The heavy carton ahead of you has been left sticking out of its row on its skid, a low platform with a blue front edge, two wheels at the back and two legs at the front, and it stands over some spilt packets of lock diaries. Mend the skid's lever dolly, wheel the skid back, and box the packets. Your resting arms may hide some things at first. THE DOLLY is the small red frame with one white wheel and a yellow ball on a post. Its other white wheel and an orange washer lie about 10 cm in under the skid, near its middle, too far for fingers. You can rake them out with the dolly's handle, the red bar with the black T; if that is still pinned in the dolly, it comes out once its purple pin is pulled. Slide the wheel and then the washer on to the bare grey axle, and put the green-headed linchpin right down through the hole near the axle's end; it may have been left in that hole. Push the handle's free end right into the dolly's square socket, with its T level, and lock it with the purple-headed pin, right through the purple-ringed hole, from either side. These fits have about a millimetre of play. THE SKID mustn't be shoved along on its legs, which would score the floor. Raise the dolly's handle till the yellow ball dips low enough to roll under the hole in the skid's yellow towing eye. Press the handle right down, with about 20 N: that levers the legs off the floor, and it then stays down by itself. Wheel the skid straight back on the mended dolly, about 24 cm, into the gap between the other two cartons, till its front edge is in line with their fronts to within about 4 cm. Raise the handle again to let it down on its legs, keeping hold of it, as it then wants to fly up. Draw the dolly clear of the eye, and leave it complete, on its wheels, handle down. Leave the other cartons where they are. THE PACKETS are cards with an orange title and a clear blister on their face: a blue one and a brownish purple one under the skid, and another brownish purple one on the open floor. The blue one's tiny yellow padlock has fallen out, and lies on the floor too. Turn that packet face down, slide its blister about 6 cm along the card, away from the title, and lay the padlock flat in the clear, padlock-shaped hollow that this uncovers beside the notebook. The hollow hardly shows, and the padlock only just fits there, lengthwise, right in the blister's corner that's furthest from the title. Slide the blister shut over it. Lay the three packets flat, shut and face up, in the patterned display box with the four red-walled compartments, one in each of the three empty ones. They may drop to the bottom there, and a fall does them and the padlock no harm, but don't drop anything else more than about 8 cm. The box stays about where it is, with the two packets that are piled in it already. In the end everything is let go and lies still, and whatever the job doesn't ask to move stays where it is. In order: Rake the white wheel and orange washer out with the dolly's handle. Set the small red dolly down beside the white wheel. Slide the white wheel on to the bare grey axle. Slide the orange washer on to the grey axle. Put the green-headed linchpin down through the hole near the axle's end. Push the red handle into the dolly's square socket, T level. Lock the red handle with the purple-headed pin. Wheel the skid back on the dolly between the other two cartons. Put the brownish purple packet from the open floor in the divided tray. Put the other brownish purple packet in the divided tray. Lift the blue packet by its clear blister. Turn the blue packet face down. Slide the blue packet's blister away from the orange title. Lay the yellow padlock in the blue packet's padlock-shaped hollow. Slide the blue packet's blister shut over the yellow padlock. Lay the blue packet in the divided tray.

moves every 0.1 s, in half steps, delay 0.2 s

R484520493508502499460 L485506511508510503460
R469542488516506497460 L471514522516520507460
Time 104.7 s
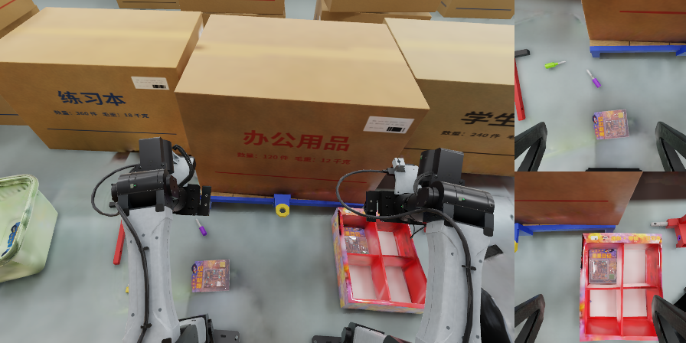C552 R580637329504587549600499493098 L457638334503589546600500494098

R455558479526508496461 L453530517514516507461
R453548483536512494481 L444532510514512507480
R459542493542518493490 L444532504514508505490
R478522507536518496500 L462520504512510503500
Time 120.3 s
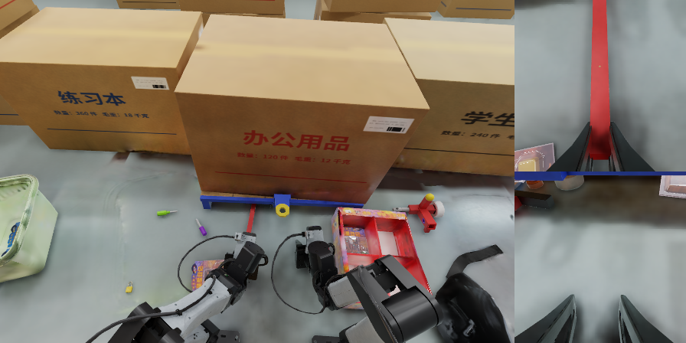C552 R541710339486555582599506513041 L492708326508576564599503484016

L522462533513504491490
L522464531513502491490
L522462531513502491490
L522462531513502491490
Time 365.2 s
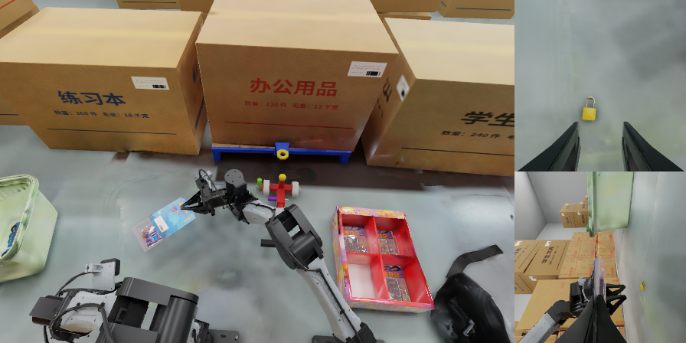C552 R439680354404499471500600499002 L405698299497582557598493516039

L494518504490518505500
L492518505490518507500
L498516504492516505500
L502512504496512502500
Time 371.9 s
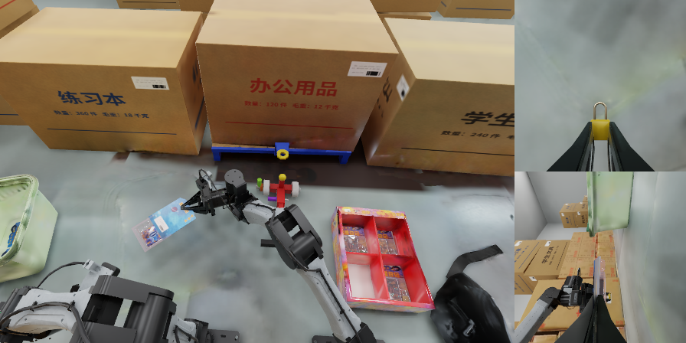C552 R439680354404499471500600499002 L406684292521588543591498458015

L519458577504522496490
L513462579504516498490
L514466587504516498490
L512468565506510498490
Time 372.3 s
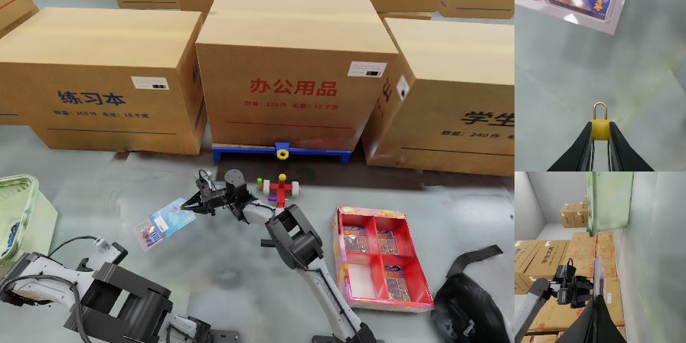C552 R439680354404499471500600499002 L408681305529588538581498442015

L510466567506512498490
L513466571506514498490
L513464583506518498490
L518468567506514496490
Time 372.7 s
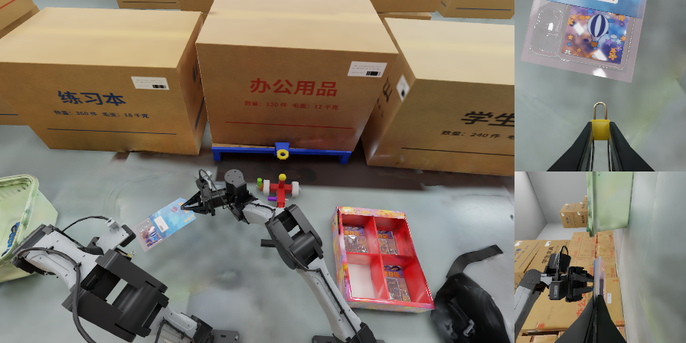C552 R439680354404499471500600499002 L409680314532588534576498435015

L516468555506510496490
L513468545506506494490
L511468543506506496490
L515468541508506495490
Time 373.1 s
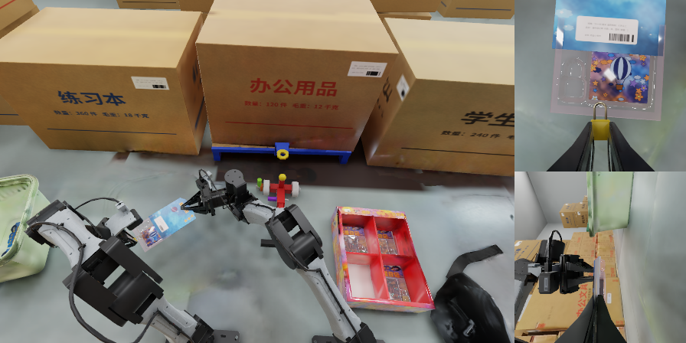C552 R439680354404499471500600499002 L410679326535588531568499426016

L516470533506506494490
L512468527506504494490
L512470525506502494490
L514470523506502496490
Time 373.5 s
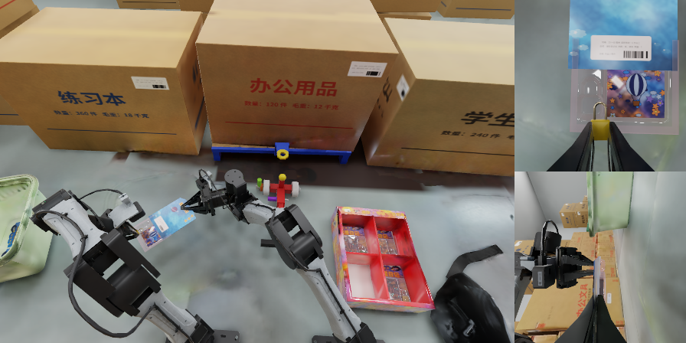C552 R439680354404499471500600499002 L411678332537589529564499423016

L513470521506502496490
L511470521508502495490
L509472517506500494490
L511472511506500494490
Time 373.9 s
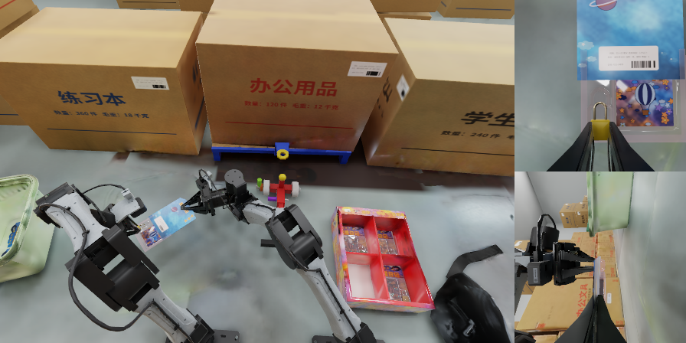C552 R439680354404499471500600499002 L411678334537589528562499421016

L510472507506498494490
L512472505506498496490
L510472505508498495490
L510472505508498495490
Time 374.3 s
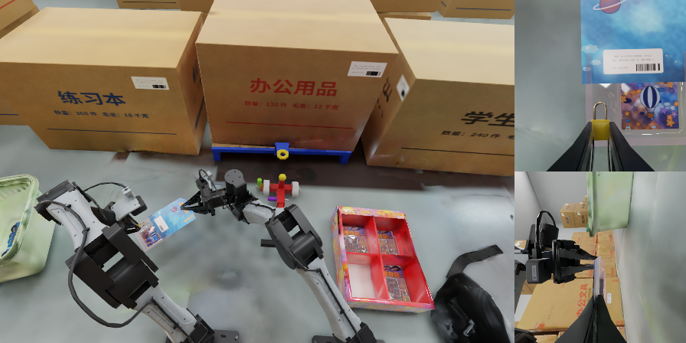C552 R439680354404499471500600499002 L411678336538589527561499421016

L508472505508498495490
L506476506506498498490
L506482502
L504490500
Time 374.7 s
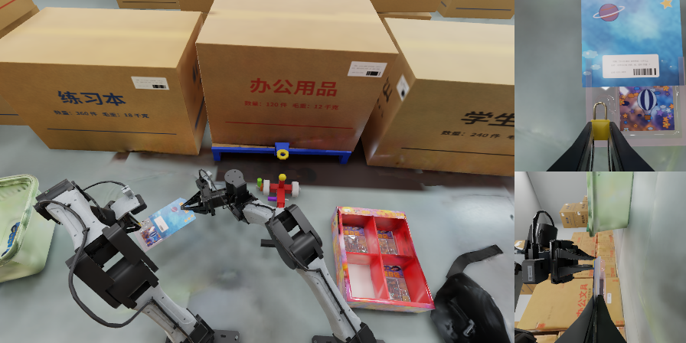C552 R439680354404499471500600499002 L412676336539588529561499421016

L502492500
L500492500
L500494498
L500496498
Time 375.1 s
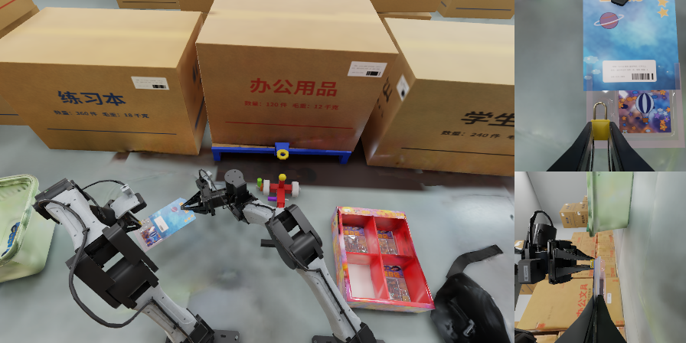C552 R439680354404499471500600499002 L413675336540587530562499421016

hold
hold
L498504500
L500504500
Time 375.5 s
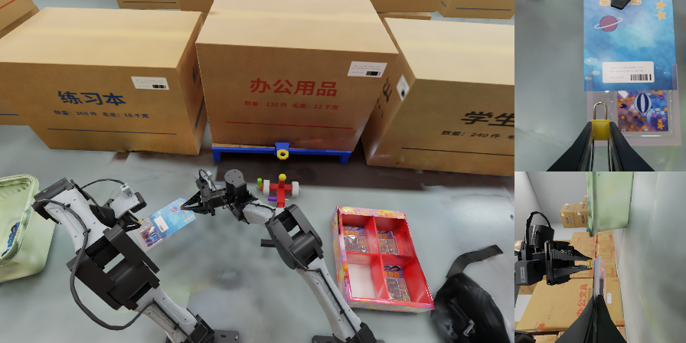C552 R439680354404499471500600499002 L413674336539587530562500421016

L500504500
L500504500
L498504500
L500504500
L498504500
L496512498
L494518496500498500490
L494524496
L494518496
L496514498
L498514498
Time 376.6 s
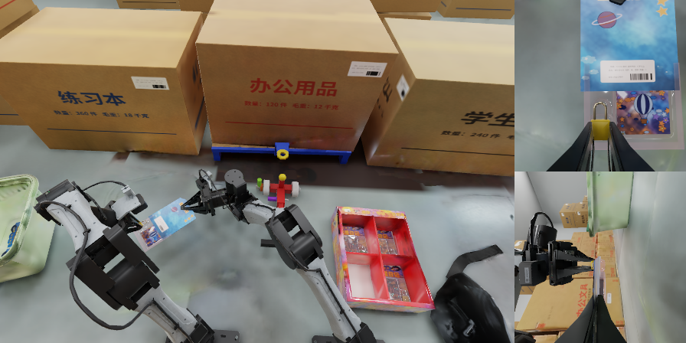C552 R439680354404499471500600499002 L413676336540587530562499421016

L500518494500500500490
L500512496
L496504498
L496500498
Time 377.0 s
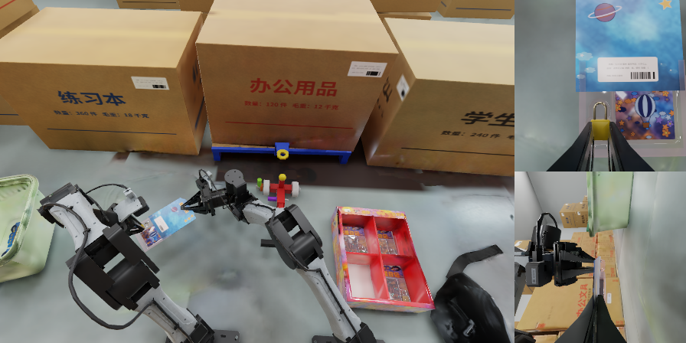C552 R439680354404500471500600498002 L414679336541587529562498421016

L496500498
L496500498
L496500498
L496498498
L496498498
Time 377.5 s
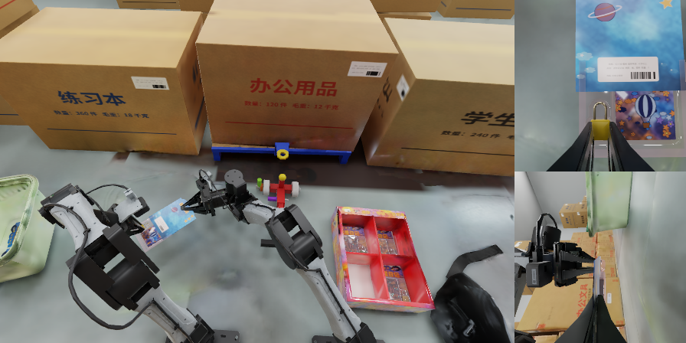C552 R439680354404500471500600498002 L414679336540587529562498421016

hold
hold
hold
hold
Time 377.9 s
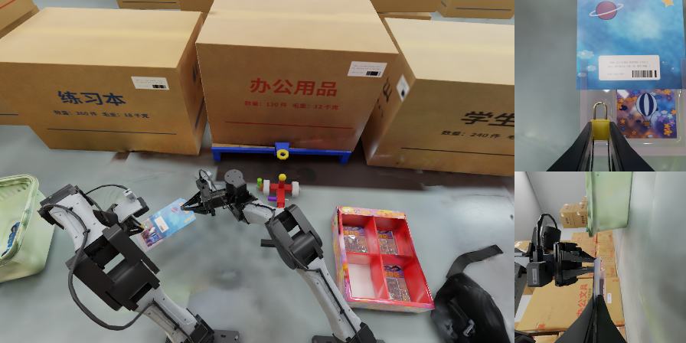C552 R439680354404500471500600498002 L413679335540587530562499422016

hold
L500500500500500500514
L500500500500500500507
L502500500500500500505
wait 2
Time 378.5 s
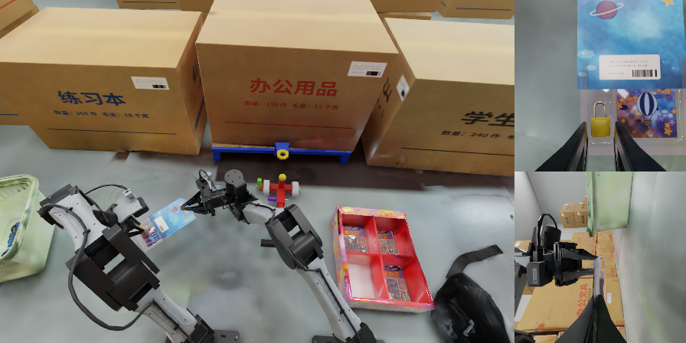C552 R439680354404499471500600499002 L413679335540587530562499421023

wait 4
L508490494496500494500
L515480487493500490500
L508462494496500496500
L494448504502500502500
L491456509
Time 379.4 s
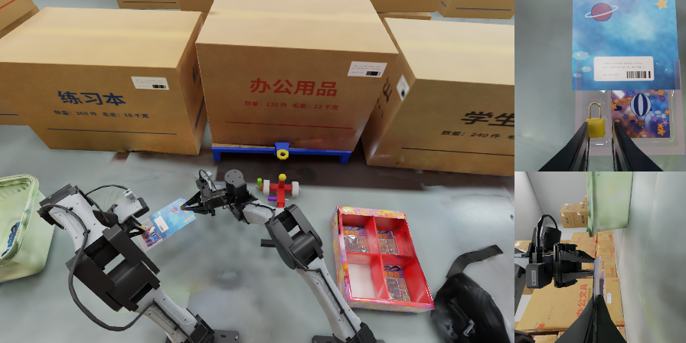C552 R439680354404499471500600499002 L414678334541586529562496421022

L496474502
L504492498
L502496498
L502496500
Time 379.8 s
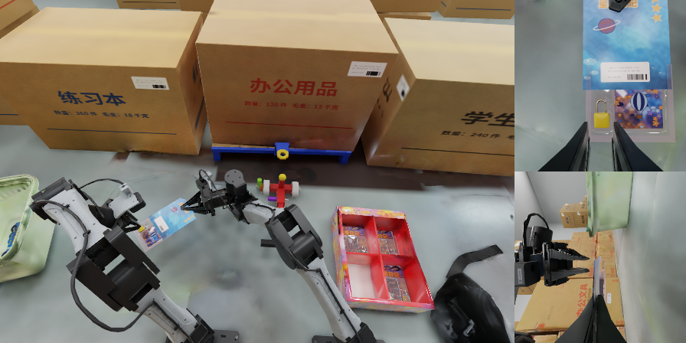C552 R439680354404499471500600499002 L413673336539587530562500421022

L500496500
hold
hold
hold
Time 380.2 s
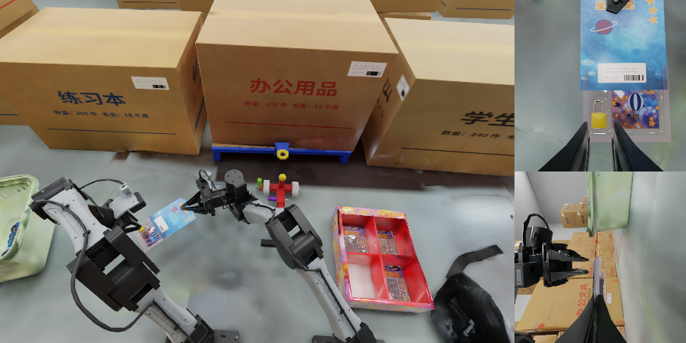C552 R439680354404499471500600499002 L413672335539587530562499421022

L500504500
L500506500
L498506502
L498506502
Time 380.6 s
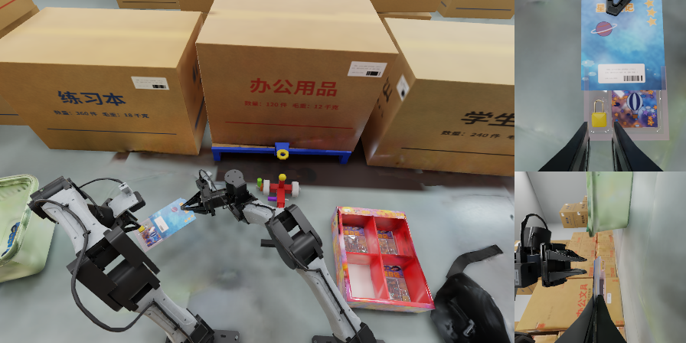C552 R439680354404499471500600499002 L413671335539587530562499421022

L482514477491504511477
L465524452483508523477
L465524450484508525493
L462526434480504529500
L459522424480500531500
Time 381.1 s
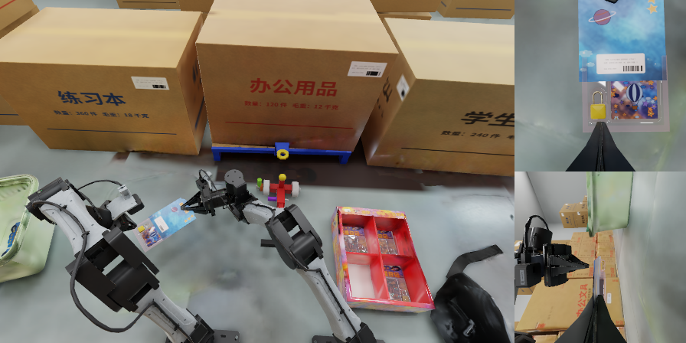C552 R439680354404499471500600499002 L410674331535590526561499421000

L459514422482498533500
L477516459494496526500
L500526500501494516500
L517538519503496508500
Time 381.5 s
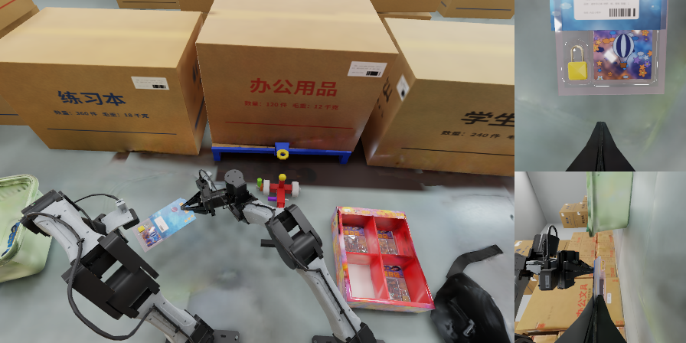C552 R439680354404499471500600499002 L406678322528594519562498422000

L524544525500496506500
L532528526500496504500
L536512526500494504500
L536496530502494506500
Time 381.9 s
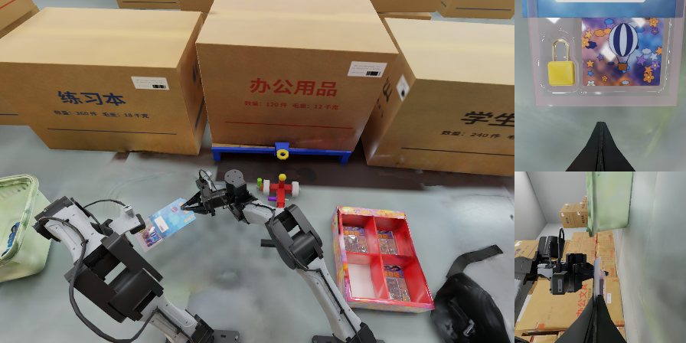C552 R439680354404499471500600499002 L409685323527595517562496422000

L538490530504494506500
L538490530504494506500
L538490530504494504500
L542490531502494504500
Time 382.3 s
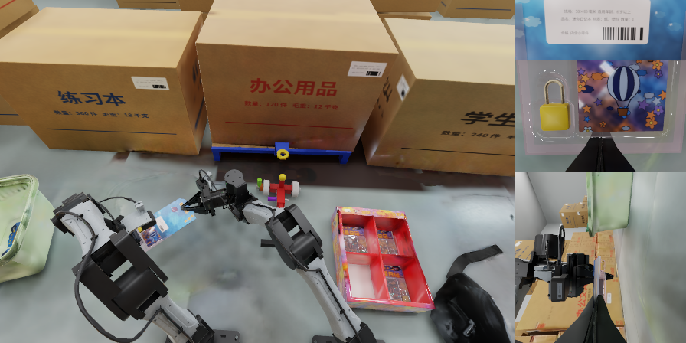C552 R440680354404499471500600499002 L414686327526595517563496422000

R496500496 L546492533
R496500494 L548490531502498502500
R496500494 L548492529504500502500
R496500494 L537492520504502502500
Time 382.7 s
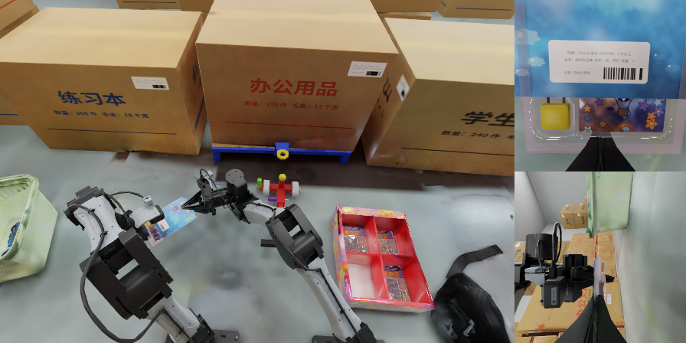C552 R440680355404499471500600499002 L419686331526595517563497423000

R496500494 L527492510504502502500
R496500494 L518492503
R498498496 L516492501
L514492493502504500500
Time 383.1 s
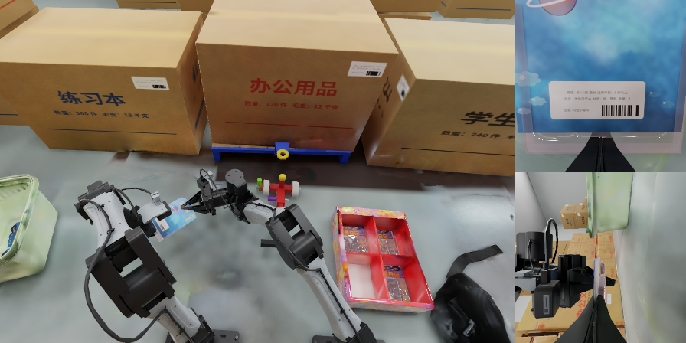C552 R440680355404499471500600499002 L422686334525595516562497422000

L509492483502506500500
L502482474500506498524
L494476464498506496524
L489458461498504494516
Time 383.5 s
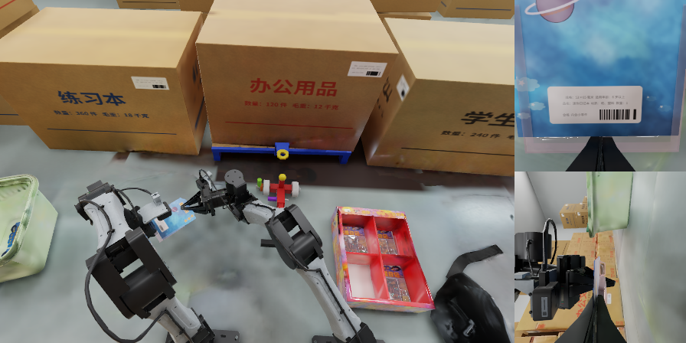C552 R439680354404499471500600499002 L423686333526595516561497421003

R504498506 L482440465
R509500509 L471430480504500504500
R507500510 L465432490506496506500
R505500508 L476454494504498506500
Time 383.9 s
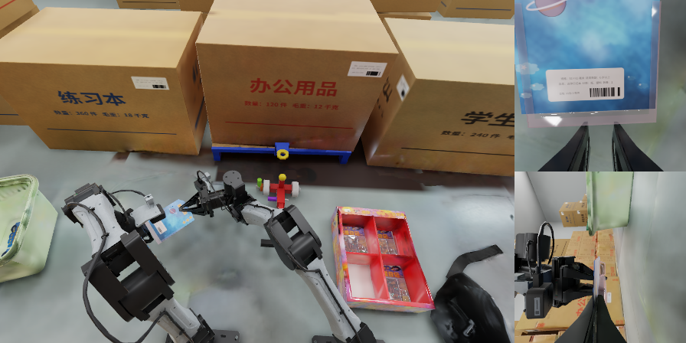C552 R438680353405499470500600499002 L419679329527595516561495421023

R504500506 L490476493
R504500506 L501496492
R504500506 L502498494
R504500504 L500498496
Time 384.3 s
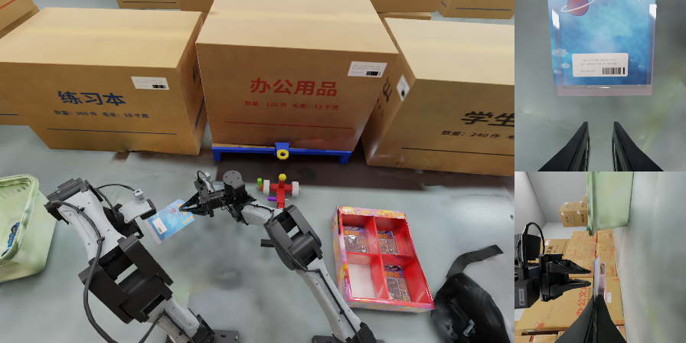C552 R438680353405499470500600499002 L416674329525595518562499422023

L498498496
L498498496
L498498498
L496498498
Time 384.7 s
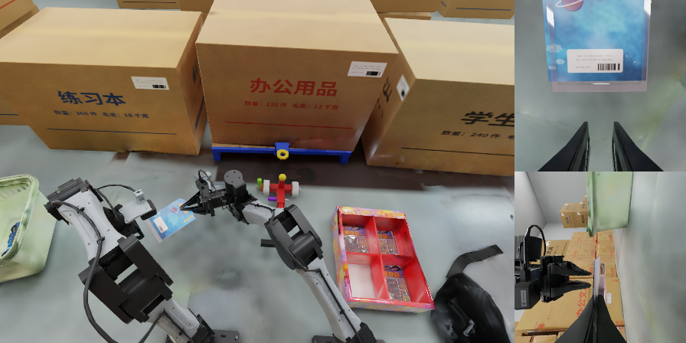C552 R439680354404499471500600499002 L417674328525595518562498421023

L496498498
hold
hold
hold
hold
